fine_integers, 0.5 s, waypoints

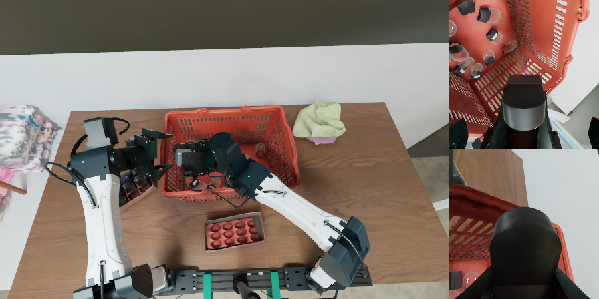R 370 157 297, 53 74 -41, 70 -11 71, 37. L 349 211 333, 47 -63 -62, 75 -9 66, 88. Camera 46 59 916, 46 -2 -89, -3 -100 0
37024,15668,29696,-15831,-20673,-16893,3696,34881,21050,33328,18336,12822,412,8759

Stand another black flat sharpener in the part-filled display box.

37024,15668,29695,-15832,-20673,-16893,2714,36298,18694,31071,18313,12764,192,6736
